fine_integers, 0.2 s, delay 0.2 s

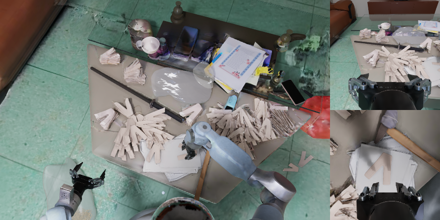R 415 -58 68, -4 17 -98, -95 -31 -2, 46. L 300 342 253, 79 -19 -59, -25 -97 -3, 103. Camera 44 35 1409, 42 1 -91, 3 -100 0
41524,-5802,6845,-24398,17720,2040,4568,29998,34191,25280,26946,-3653,13767,10340

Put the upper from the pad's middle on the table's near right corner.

41751,-5171,5970,-24009,18209,2520,4466,29999,34191,25280,26946,-3653,13767,10340
